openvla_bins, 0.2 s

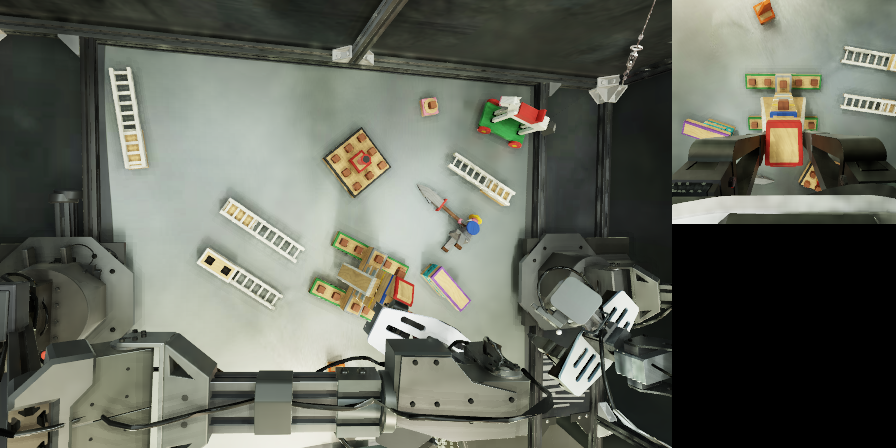R 329 161 615, -26 -3 97, -66 73 -16, 43. L 88 129 534, -25 -3 97, -87 -44 -24, 31. Camera 711, 24 3 -97

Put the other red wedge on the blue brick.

128 128 128 128 128 128 208 128 127 132 128 128 128 0
